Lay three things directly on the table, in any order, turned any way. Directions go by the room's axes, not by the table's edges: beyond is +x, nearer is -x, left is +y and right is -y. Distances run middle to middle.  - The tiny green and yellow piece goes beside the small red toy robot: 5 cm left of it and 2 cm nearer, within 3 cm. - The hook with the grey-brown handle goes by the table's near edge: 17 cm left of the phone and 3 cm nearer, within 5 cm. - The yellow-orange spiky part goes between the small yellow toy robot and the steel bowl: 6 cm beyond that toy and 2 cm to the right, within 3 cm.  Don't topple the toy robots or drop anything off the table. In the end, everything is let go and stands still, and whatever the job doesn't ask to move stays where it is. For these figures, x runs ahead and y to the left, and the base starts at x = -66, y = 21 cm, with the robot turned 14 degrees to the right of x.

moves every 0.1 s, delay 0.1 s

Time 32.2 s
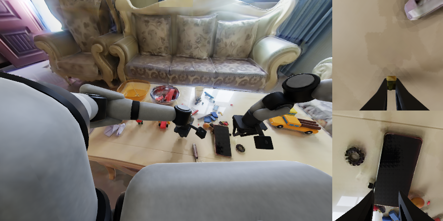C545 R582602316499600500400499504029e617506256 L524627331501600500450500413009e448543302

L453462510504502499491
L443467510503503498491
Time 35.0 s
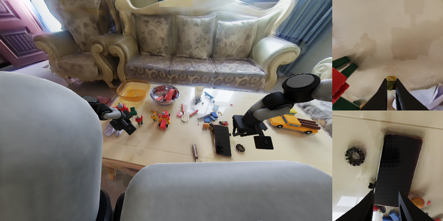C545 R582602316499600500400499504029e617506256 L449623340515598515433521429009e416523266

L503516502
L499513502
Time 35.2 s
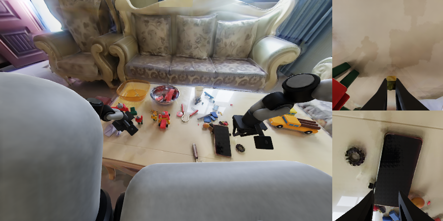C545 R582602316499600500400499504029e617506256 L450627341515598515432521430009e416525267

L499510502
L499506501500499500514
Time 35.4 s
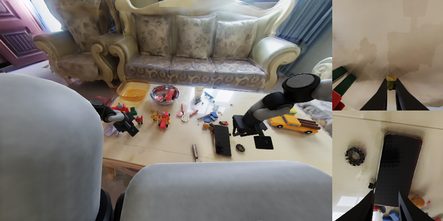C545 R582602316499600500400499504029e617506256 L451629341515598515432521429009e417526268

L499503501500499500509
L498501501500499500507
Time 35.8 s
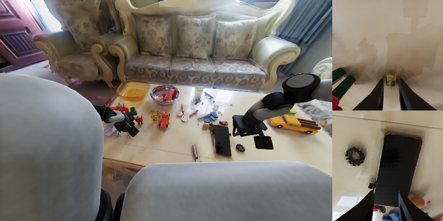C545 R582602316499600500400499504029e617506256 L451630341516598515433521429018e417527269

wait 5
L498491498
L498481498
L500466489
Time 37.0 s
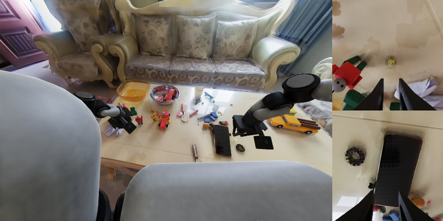C545 R582602316499600500400499504029e617506256 L452613335516597516433522429018e416515259

L502481481
L502491488
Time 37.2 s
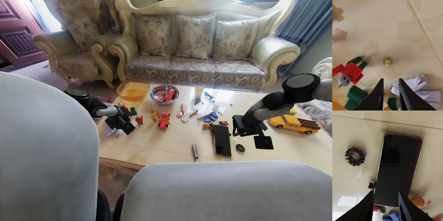C545 R582602316499600500400499504029e617506256 L452608331515598516433522429018e416511254

L501496495
L501499498
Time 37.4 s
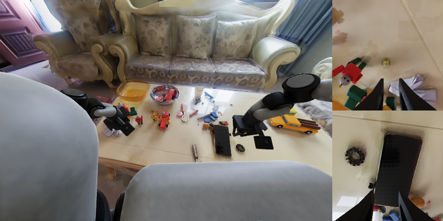C545 R582602316499600500400499504029e617506256 L452606329515598516433522429018e416510252

L501499498
L501499498
L501499498
L501499498
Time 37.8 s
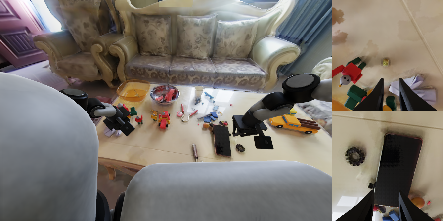C545 R582602316499600500400499504029e617506256 L452606329515598516433522429018e416510252

L501500498
hold
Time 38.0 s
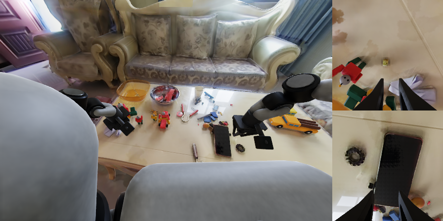C545 R582602316499600500400499504029e617506256 L452606329515598516433522429018e417510252

hold
hold
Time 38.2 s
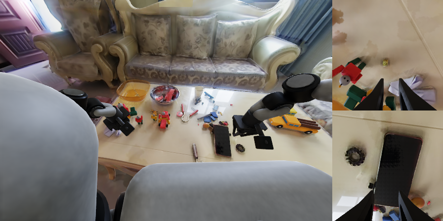C545 R582602316499600500400499504029e617506256 L452606329515598516433522429018e417510252

hold
hold
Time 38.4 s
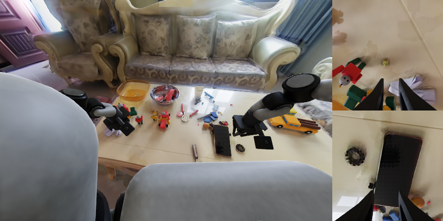C545 R582602316499600500400499504029e617506256 L452606329515598516433522429018e417510252

hold
hold
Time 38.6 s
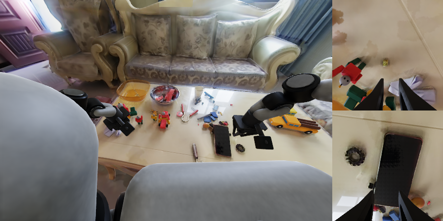C545 R582602316499600500400499504029e617506256 L452606329515598516433522429018e417510252

hold
hold
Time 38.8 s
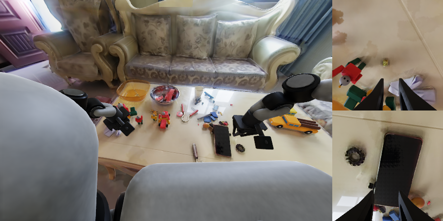C545 R582602316499600500400499504029e617506256 L452606329515598516433522429018e417510252

hold
hold
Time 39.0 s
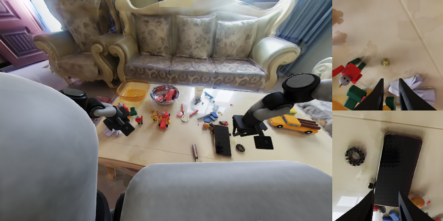C545 R582602316499600500400499504029e617506256 L452606329515598516433522429018e417510252

hold
hold
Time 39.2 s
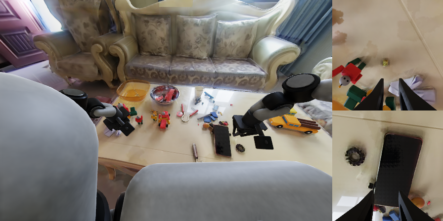C545 R582602316499600500400499504029e617506256 L452606329515598516433522429018e417510252

done
